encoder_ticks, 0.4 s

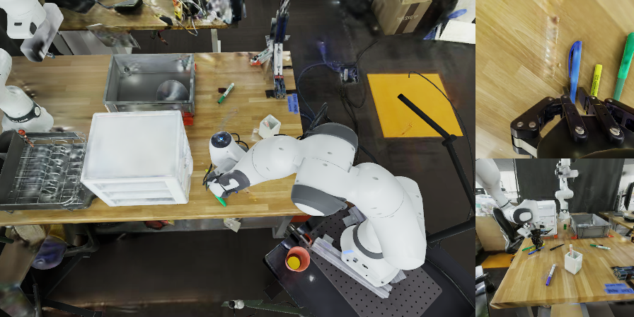R joints 42 39 -18 -117 24 154 2, 536 217 5, -1 -1 -100, -4 100 -1, 23. Camera 114 499 1229, 34 -28 -90, -62 -78 1
2522,2487,1848,713,2319,3798,2076,23

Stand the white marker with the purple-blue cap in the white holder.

2517,2438,1801,746,2252,3625,2052,40
